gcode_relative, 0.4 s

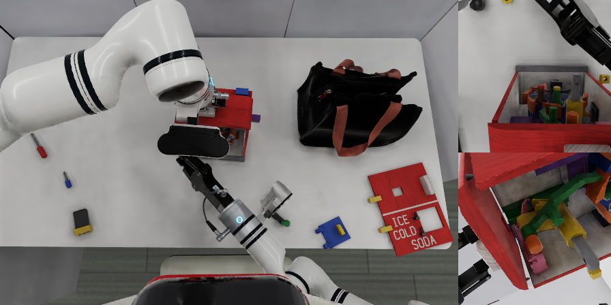R 313 83 186, 75 66 -2, -23 22 -95, 24. L 406 37 262, 26 -3 -96, 10 99 0, 42. Camera 147 -11 866, 25 0 -97, -1 -100 0

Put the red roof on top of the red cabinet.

T1 G91 G1 X0.0 Y0.0 Z0.0 A0.0 B0.0 C0.0 S23.9
T2 G91 G1 X1.7 Y0.5 Z1.4 A0.0 B2.7 C0.0 S0.0
